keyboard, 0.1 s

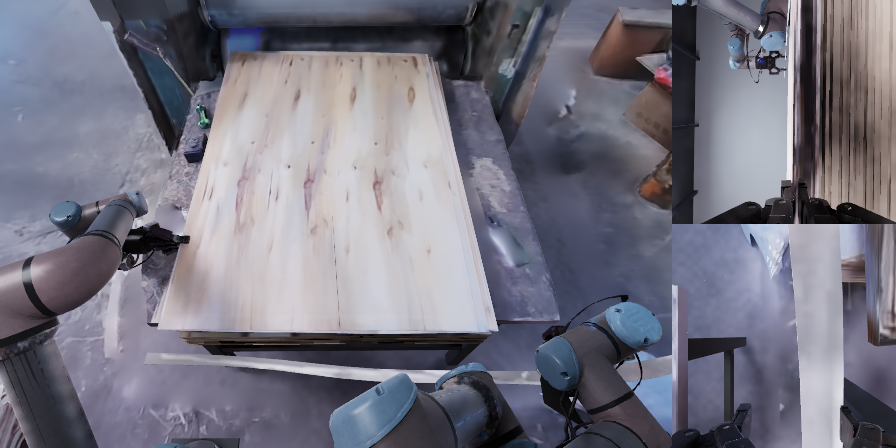R 488 907 205, 0 100 0, 0 0 -100, 70. L -449 907 564, 100 0 1, 0 100 0, 6. Camera 1016, -1 83 56, 100 1 0

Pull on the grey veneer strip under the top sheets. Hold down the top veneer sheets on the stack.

R> d4 r12 x41 L> f3 x4
